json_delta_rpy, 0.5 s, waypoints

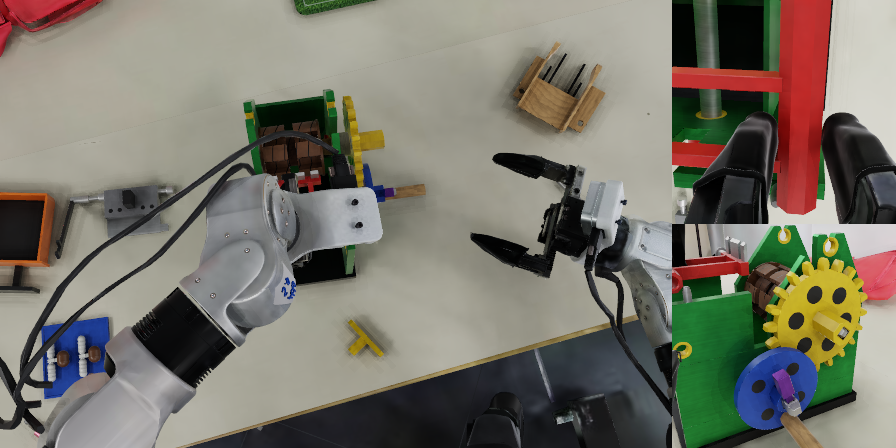R 298 -172 162, 55 83 11, 83 -55 -1, 81. L 308 23 166, 8 -20 -98, -99 13 -10, 15. Camera 149 32 835, 24 -7 -97, -27 -96 0

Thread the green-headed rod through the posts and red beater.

{"right": {"position": {"x": -0.5, "y": 0.5, "z": 0.0}, "rotation": {"roll": 0.0, "pitch": 0.0, "yaw": 0.1}, "grip": 1.00}, "left": {"position": {"x": -1.5, "y": -0.2, "z": -10.0}, "rotation": {"roll": -0.5, "pitch": 0.3, "yaw": -0.4}, "grip": 0.00}}
